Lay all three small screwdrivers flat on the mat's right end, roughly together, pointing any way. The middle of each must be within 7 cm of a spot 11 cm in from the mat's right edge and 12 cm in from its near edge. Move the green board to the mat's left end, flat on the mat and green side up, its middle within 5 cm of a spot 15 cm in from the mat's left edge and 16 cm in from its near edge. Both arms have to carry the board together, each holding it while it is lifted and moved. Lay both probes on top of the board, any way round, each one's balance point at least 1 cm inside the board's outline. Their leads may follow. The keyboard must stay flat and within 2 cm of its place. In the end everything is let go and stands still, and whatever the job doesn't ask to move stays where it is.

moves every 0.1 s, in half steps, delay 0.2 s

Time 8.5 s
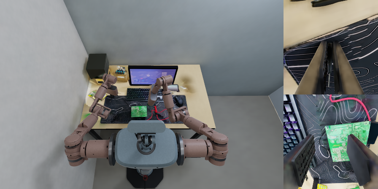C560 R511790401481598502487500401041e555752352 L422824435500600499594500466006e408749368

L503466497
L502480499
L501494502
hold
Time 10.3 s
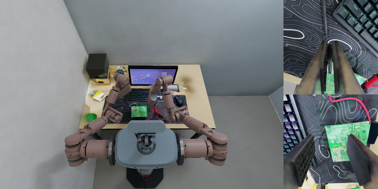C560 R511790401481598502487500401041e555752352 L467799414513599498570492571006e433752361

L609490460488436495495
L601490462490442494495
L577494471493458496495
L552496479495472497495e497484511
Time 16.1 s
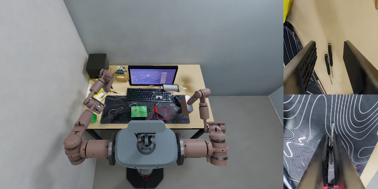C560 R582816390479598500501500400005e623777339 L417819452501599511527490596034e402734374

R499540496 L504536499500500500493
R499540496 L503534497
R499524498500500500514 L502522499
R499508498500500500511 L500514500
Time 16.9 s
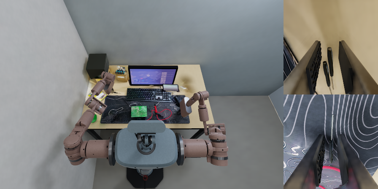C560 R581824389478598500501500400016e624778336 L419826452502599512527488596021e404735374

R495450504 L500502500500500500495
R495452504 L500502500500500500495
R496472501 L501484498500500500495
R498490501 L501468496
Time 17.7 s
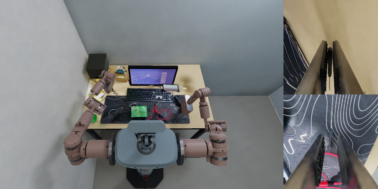C560 R581814389478598500501500400016e625775341 L420820451502599511527489596006e402736374

hold
hold
hold
hold
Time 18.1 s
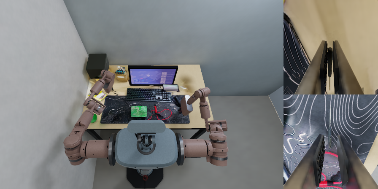C560 R581814389479598500501500400016e626774341 L420819451502599512527488595006e401736374

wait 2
R479488506 L512484492
R458474514 L524466483499498498495
R425454523 L545446469496498495495
R404442528 L559432459496498495495
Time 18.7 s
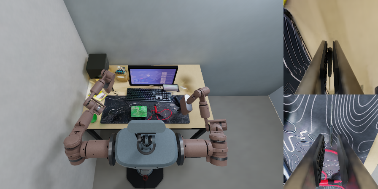C560 R577812391479598500501500400016e622772345 L423816449502599511526488596006e401737373

R391436532 L575438450496498493495
R385432534 L590446444496498493495
R379436529500500500500e407444555 L603466438493498491495e549528491
R374442524500504500500e404442543 L609480437493498491495e559532488
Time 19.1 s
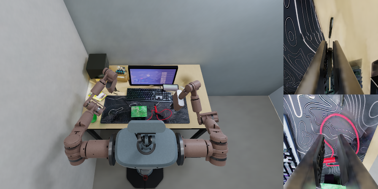C560 R557800397479598500500500400016e606765355 L436803440506599508522491597006e403740372

R370454517502506499511 L613490436493496491495
R370466511502508499511 L611492436496498493495
R371476505500510500514 L611490434496498493495
R378484500500512500510 L611490434493498491495
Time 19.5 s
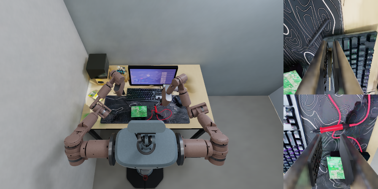C560 R531791401480598501494500400026e586755362 L458800426512599504518494598006e414745370

R406488497500508500508 L611492434493498491495
R432492496500504500505 L611490434493498491495e545502490
R466496499 L601492439494498493495e536496494
R489498499 L591492446496500495495
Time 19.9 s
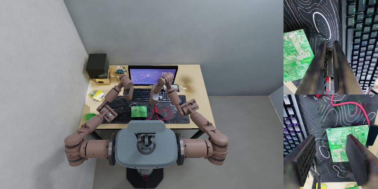C560 R512789401480598502487499401040e571749362 L481798413517599500514497599006e425748367

Re518492512 L569492458496500495495
Re520492513 L552494469
L525498485e498490507
L509500495e486492510
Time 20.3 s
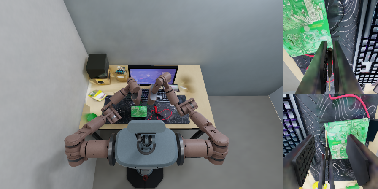C560 R510788401480598502487500401040e570748363 L497796403521598498514499599006e432747366

L497500503
hold
hold
hold
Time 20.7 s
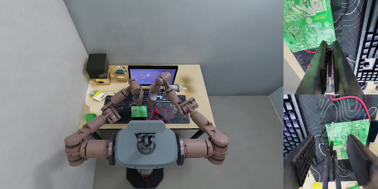C560 R510788401480598502487500401040e571747363 L498797403521598497514500599006e432746366

hold
hold
R485516500501500502485
R471534502501500502485
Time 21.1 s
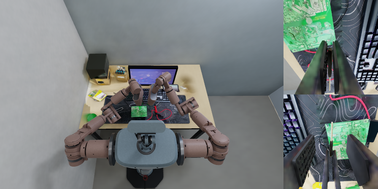C560 R510788401480598502487500401040e571748363 L498797403521598497514500599006e431746366

R475538501501498502486
R485538498500498500491
R493524498500500500478
R498506499500500500480e510498506
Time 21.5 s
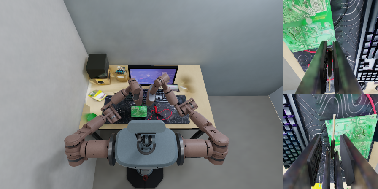C560 R506795402479598503487500401021e570749362 L498797403521598497514500599006e431746366

Re510494508
hold
hold
hold
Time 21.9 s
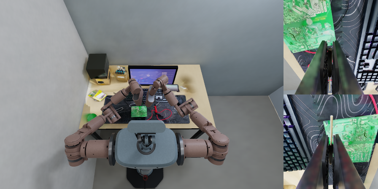C560 R506796401479598503487500401005e571750362 L497797403521598497514500599006e431746366

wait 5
L500500500500500500516
L500500500500500500516
L500500500500498500507
hold
hold
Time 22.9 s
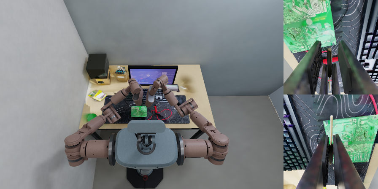C560 R506796401479598503488500401005e572750362 L497797403521598497514500599020e431746366

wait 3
R527498501 L476498504500500500506
R552498500 L451496509500500500506
R587506499 L422504532501500504506
R613510496499498498497 L402510552504498505500e425490521
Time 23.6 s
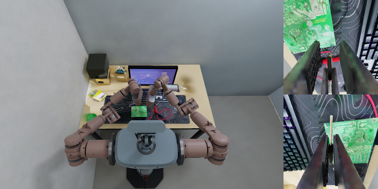C560 R510796401479598503488501401005e576752362 L493796404520598498513499599025e427746367

R630524491499494496497 L392518567505496509500e423482521
R634532490499492496497 L386522577505498511500
R636538488499492496497 L389522578505498511500
R636538488501492496497 L391520580507496511500
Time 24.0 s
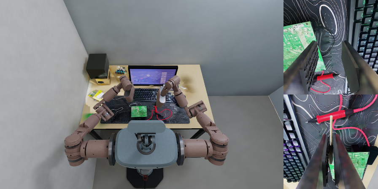C560 R535799400480598502493500400005e594758361 L472800416515599501514497599029e415745370

R635538486501492496497 L389522580508496512500
R635538486499494496497 L389522578506498513500
R622544489499496496497 L394526575505498511506
R610550493499498496497e578522454 L398530574505496509506
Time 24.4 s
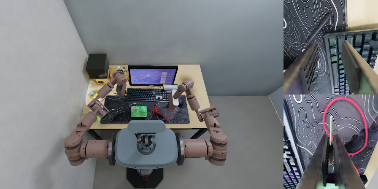C560 R564808396483599500500500400005e617765354 L448805434506600505515494599031e406739373

R579546495e553518460 L413542559504496505500
R553542496 L423552550
R527524499 L443550532
R508508498 L460540519e515496502
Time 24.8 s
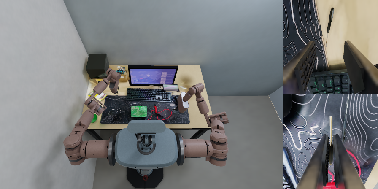C560 R578816396484599500501500400005e628767348 L432813446503600508514492599035e404735374

L482520511e513500501
L501506502
hold
hold
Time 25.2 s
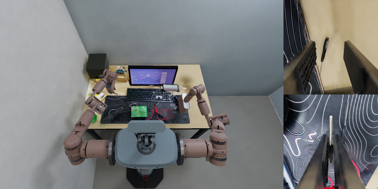C560 R579817395484599500501500400005e629768347 L425819448502600507512492599035e405733375

hold
R500516500 L495514497501520502484
R501530502 L490530494499540504484
R502536499 L493536496499528502490
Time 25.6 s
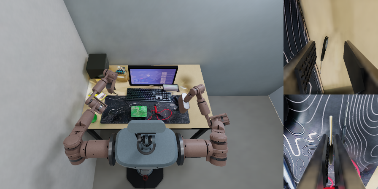C560 R578818396484599500501501400005e629769346 L426820449502600508524492597024e405733375

R502536499 L495534497498512501495
R500520500500500500514 L499522498
R500506500500500500511 L502512499
L501506502
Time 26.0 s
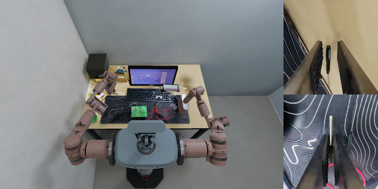C560 R579823396483599500501500400011e629770344 L424826447502600506533494594017e407733375

L502506499e497508497
R500480500 L502504499502500499483e495510497
R498458499 L500500500502500499483e493508498
R496450501 L498502499500500500495
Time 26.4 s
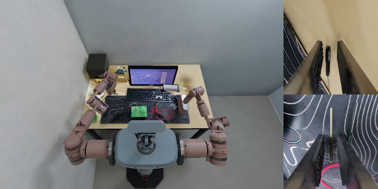C560 R579823395484599500501500400016e629770345 L425826448502600507533492594006e408733375

R497452503 L498500501498500501495e505494503
R497472503 L502484499500500500495
R499490502 L501466498e476510496
Re511492501 L501466496
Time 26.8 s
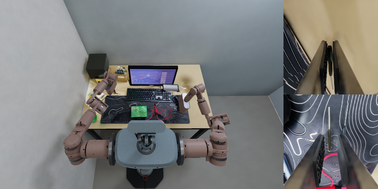C560 R579814396484599500501500400016e629767347 L425825448502600507533492594006e406734375

Re511492503 L499468496
L499482498
L500496500
hold
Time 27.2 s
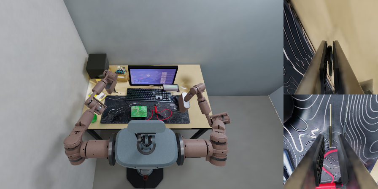C560 R578814396484599500501500400016e630766348 L426819447502600508533492594006e403735374

hold
R480488501 L514482490498498499495
R460474505 L528464480
R428454511 L551442467499498496495
R409440515 L567428457498496494495
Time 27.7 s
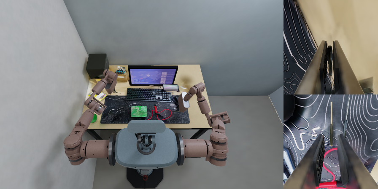C560 R575811396484599500501500400016e625764351 L428815445503600506531493595006e403736374

R396434514 L583440446496496493495
R388432516 L599450439495494491495
R380438514501502502504 L611468436495494491495e553532488
R377444511501504502500 L615482435495496491495e560534485
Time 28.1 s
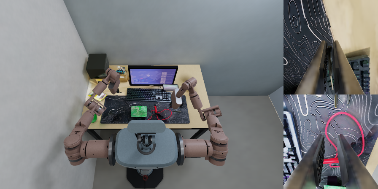C560 R555799399484599500500500400016e609759360 L444803435507600505525494597006e405739373

R373456506501506504510 L620490432495494491495
R372466502501508504509 L616490433495494491495
R375478499501510504512e395474496 L618490430495496491495
R385486498501512504509e406478491 L614490433493496491495
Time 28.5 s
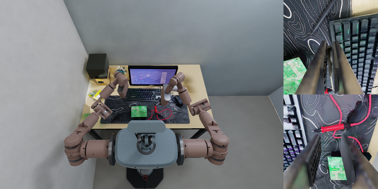C560 R530791401482598501494500400028e589751365 L467799421513599502519496598006e416745370

R410492498499508504507 L611490436493496491495e551500490
R437494497499504502500 L604490440496496493495e542496493
R468496498 L577492454496498495495
R492498500 L556494468497498497495
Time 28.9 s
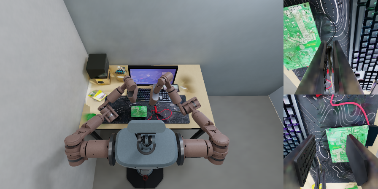C560 R512789401480598502487499401040e575747364 L490797408519598499514499599006e427747367

L529498484
Re510496506 L509500495e495496504
Re510496506 Le489494507
hold
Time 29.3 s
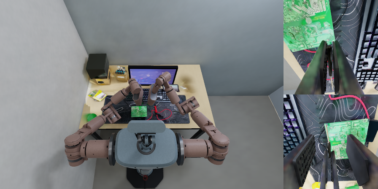C560 R510788401480598502487499401040e573746364 L497797403521598498513500599006e431746366

hold
hold
hold
R488510503501496502491
R479520506502490501491
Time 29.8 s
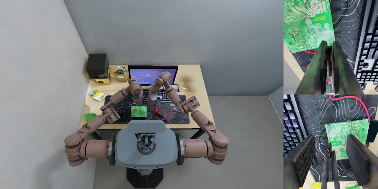C560 R510788401480598502487500401040e573746364 L497797403521598498513499599006e430746367

R478528504501490502487
R480530501501494502490
R488528501500496500491
R494526500500498500494e509500504
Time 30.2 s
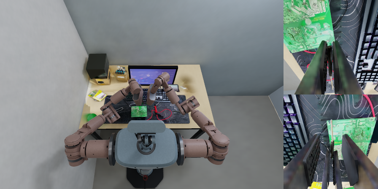C560 R506794403478598502493501400024e573746364 L497797403521598498513499599006e430746367

R498514501500500500479e512496505
R500504500500500500480
hold
hold
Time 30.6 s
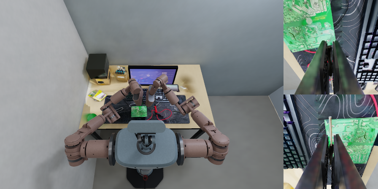C560 R505797402479598502494500400005e574747364 L497797403521598497513500599006e430746367

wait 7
L500500500500500500516
L500500500500500500516
L500500500500498500508
hold
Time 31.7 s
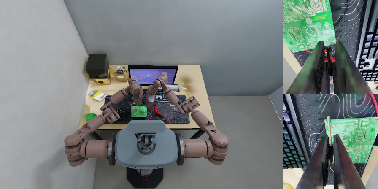C560 R505797402478598502494500400005e574747364 L497797403521598497514500599020e430746367

hold
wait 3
R521500500 L478498504500502500506
R542498501 L454496506500504500506
R575500502 L421506522504518507510
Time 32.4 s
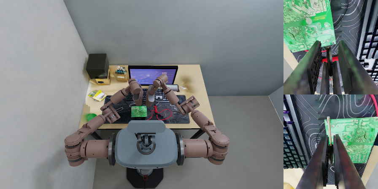C560 R508796402479598502494501400005e577748364 L495796404521598497515499599025e427746367

R596504501499498498496 L402516535508534512509
R613518502 L391526549509550518510e433470527
R615524502501498498496 L390532553512560522507e442468522
R620530500501496496496 L391530555513556523509
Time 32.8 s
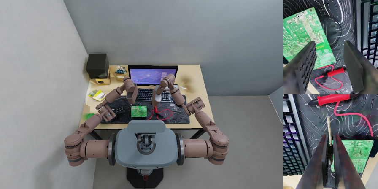C560 R524797402479598502495501400005e589752364 L478799409513599498540497592039e419744370

R620532500 L400530550510552522506
R618530501499498498496 L427522537509538516505
R620530500499498498496 L447516527507524511500e486514494
R618532501499498496496e580524468 L475508513504512505500e502520491
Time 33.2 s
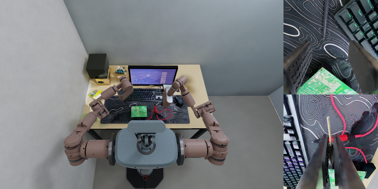C560 R551804402481598501499501400005e609759360 L457806420497600505573499568049e410741372

R616536499e575522465 L492504500
R601542499499500498496
R589546498
R564540499
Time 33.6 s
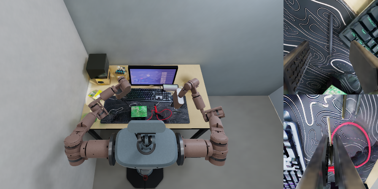C560 R571810402482598500501500400005e623762355 L455806421495600506575499566050e409742372

R543534498
R523520500 Le509508495
R506506498 Le509508495
hold
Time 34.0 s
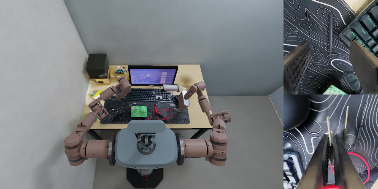C560 R580816402483598500501501400005e631764350 L454806421495600506575500566050e409743372

hold
hold
hold
R500516500 L505518496502502501488
R500530500 L512536490503504503488
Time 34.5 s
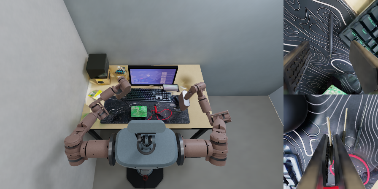C560 R580816402483598500501500400005e631764349 L455806421495600506575499566050e410744371

R500536500 L515554486504504505479
R500536500 L516564483506504507483
R499520498500498500514 L511558487505504503489e521550471
R499508498500498500511 L506550492502504501494e519546472
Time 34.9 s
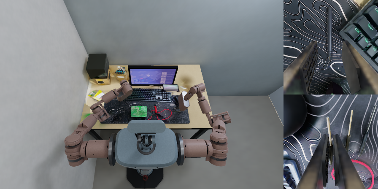C560 R580823402482598501500501400008e631766348 L457817419492599510577500564024e412750368

L505540495
L503534497
R498478501 L499518498
R498456501 L499504498
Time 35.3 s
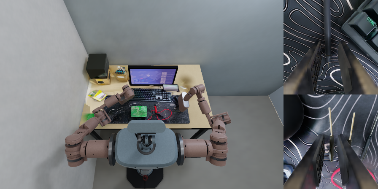C560 R580823402482598501501501400016e631766348 L459824418492599511577499563020e413756364

R496450501 L500500500500500500480
R497454503 L500500500500500500480e511508493
R499474502 L500500500500500500493e511508493
R499490502 L502500499500498500493
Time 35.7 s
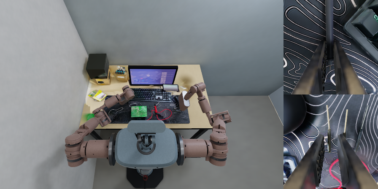C560 R580815402483598500501500400016e631764350 L458825418492599511578499563008e414757364

L500480500500500500493
L498460501
L501440502
L499426502
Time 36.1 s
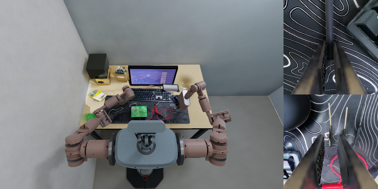C560 R580814402483598500501501400016e631763351 L458820418491599511578500563008e414755365

L501436502
L501454504
L501476502
L500494500
